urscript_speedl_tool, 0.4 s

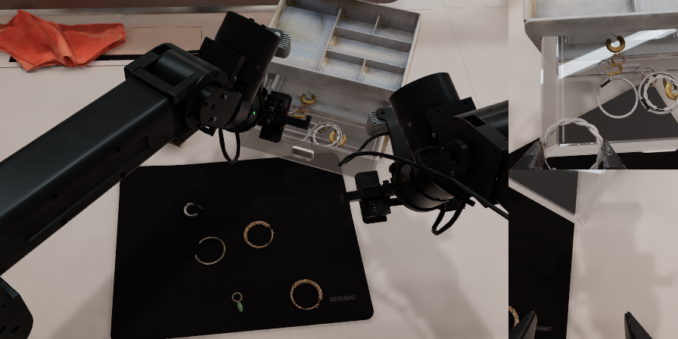R 179 577 346, -6 93 36, 99 0 17, 54. L -3 542 468, 22 77 61, 94 1 -34, 39. Camera 713, 0 83 56, 100 1 0

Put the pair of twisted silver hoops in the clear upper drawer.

speedl(in_tool([-0.110, -0.071, 0.040, 0.12, 0.04, -0.27]), a=5) # right
rq_move(97) # right
speedl(in_tool([0.048, 0.078, 0.100, 0.01, 0.13, 0.00]), a=5) # left
rq_move(159) # left
